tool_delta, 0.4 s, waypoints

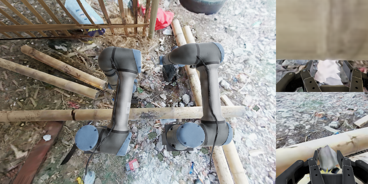R 573 1128 717, 83 54 -14, -16 0 -99, 47. L -34 1231 263, 1 57 -82, -100 0 -2, 68. Camera 1272, 0 93 36, 100 0 0

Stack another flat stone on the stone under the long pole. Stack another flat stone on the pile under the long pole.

R509500494500500500460 L479500417500500500499
